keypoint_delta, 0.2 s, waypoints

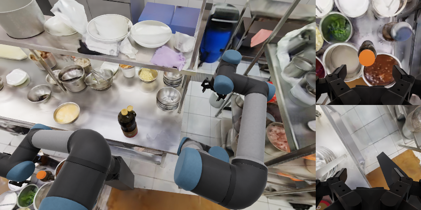R 327 732 533, 0 100 2, 77 1 -64, 85. L -630 899 139, 0 100 1, 22 -1 97, 85. Camera 1047, 2 85 53, 100 -2 0

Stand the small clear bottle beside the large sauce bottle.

R500500500 L494549497500500499500500499
